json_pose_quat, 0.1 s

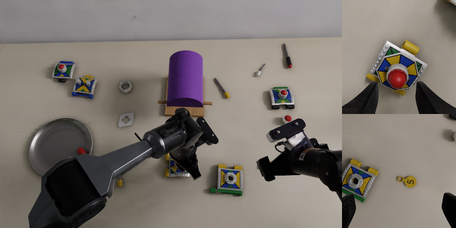R 219 -252 173, 35 13 -93, 36 -93 0, 99. L 243 -6 81, 0 4 -100, -87 -49 -2, 42. Camera 10 -1 872, 43 3 -90, 1 -100 -3
{"right": {"position": [0.219, -0.252, 0.173], "rotation": [0.034, -0.965, -0.180, -0.188], "gripper": 0.099}, "left": {"position": [0.243, -0.006, 0.081], "rotation": [0.016, -0.864, 0.503, 0.009], "gripper": 0.042}}

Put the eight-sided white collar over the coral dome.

{"right": {"rotation": [0.034, -0.965, -0.181, -0.188], "gripper": 0.100}, "left": {"position": [0.245, -0.009, 0.116], "rotation": [-0.007, -0.863, 0.505, -0.027]}}
